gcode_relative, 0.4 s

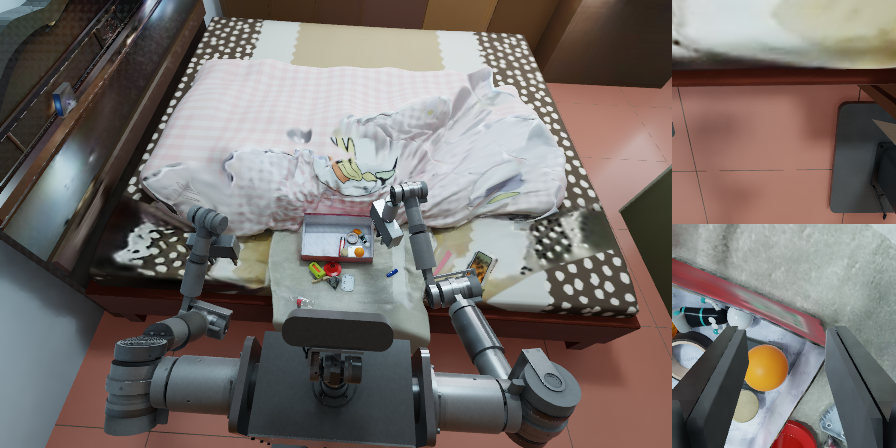R 591 -143 136, 8 3 -100, -89 -44 -9, 28. L 460 423 124, 1 -2 -100, 0 -100 2, 80. Camera -112 5 1263, 56 2 -83, 6 -100 2

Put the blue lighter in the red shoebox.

T1 G91 G1 X-65.1 Y-55.8 Z-80.2 A-1.5 B4.3 C6.8 S26.6
